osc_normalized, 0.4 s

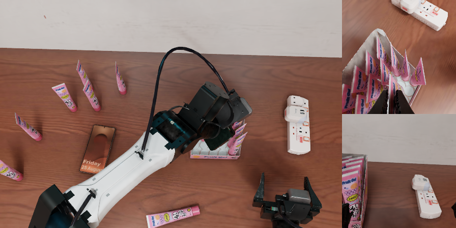R 242 -267 196, 99 -12 -6, -11 -98 15, 96. L 382 -130 213, 39 -58 -72, -86 -51 -5, 6. Camera 75 -4 878, 44 2 -90, 4 -100 0

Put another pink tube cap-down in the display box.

[0.000, 0.000, 0.000, 0.000, 0.000, 0.000, -1.00, 0.000, 0.002, 0.001, 0.000, 0.000, 0.000, 1.00]
